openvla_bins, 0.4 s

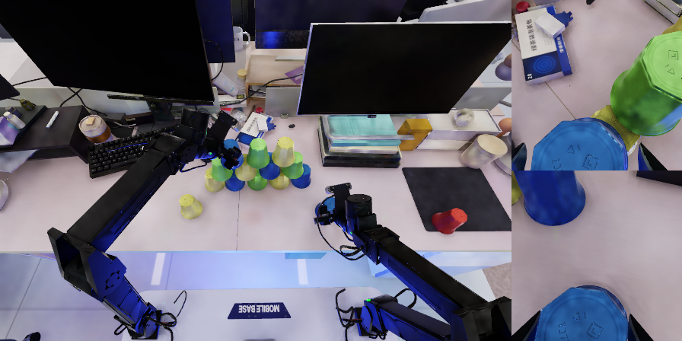R 245 117 806, -15 -22 96, 98 -18 11, 55. L -76 -66 734, 47 -8 88, 75 56 -35, 69. Camera 805, 0 -53 -85

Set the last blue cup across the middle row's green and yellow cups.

128 127 124 128 128 128 114 126 128 124 128 128 128 206
